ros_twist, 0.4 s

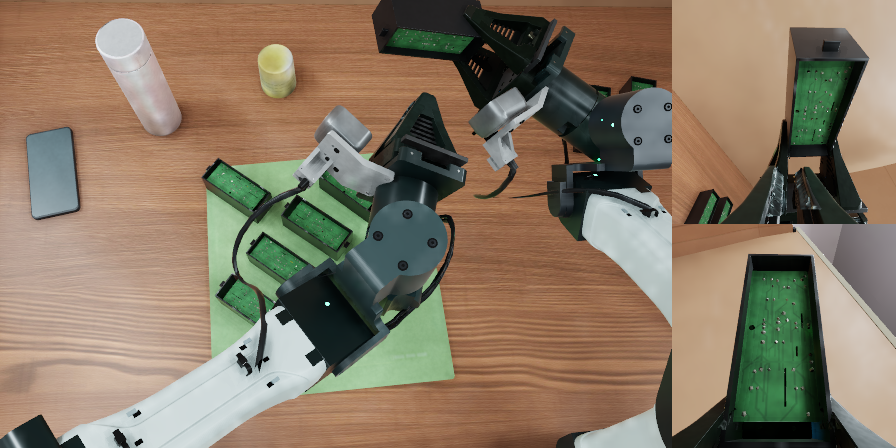R 429 -88 370, 48 82 29, 2 -35 94, 40. L 347 -42 361, 97 -23 -1, -7 -33 94, 4. Camera 45 49 863, 35 -1 -94, -2 -100 1

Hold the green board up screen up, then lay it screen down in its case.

right_twist: {linear: {x: -0.002, y: -0.001, z: 0.004}, angular: {x: 0.00, y: -0.01, z: -0.01}}
right_gripper: {position: 0.029}
left_twist: {linear: {x: 0.025, y: 0.000, z: 0.012}, angular: {x: -0.01, y: -0.01, z: 0.01}}
left_gripper: {position: 0.003}
